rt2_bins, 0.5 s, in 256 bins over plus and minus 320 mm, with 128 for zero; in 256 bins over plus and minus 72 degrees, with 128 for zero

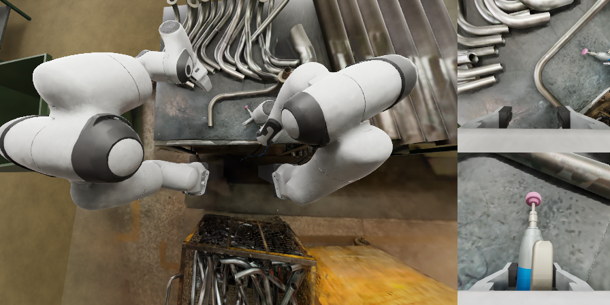R 363 -97 35, 21 13 -97, 56 -83 1, 32. L 480 225 242, -2 0 -100, -64 -77 1, 60. Camera 35 -9 865, 12 10 -99, 2 -100 -10

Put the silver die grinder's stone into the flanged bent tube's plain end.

0 128 128 125 128 128 128 105 137 109 118 130 129 110 54
